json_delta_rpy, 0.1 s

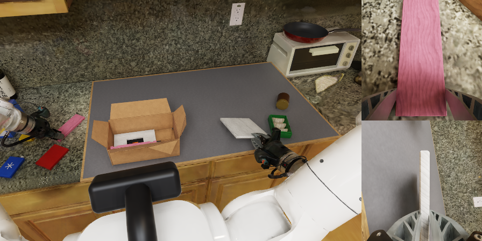R 369 -394 128, 94 20 -27, 31 -17 94, 10. L 629 352 13, 41 -30 -86, -59 -81 0, 52. Camera -118 -31 735, 71 -14 -69, -19 -98 0

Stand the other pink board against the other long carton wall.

{"right": {"position": {"x": 11.7, "y": 2.4, "z": 6.6}, "rotation": {"roll": 3.7, "pitch": 1.3, "yaw": -0.6}, "grip": 0.00}, "left": {"grip": 0.13}}
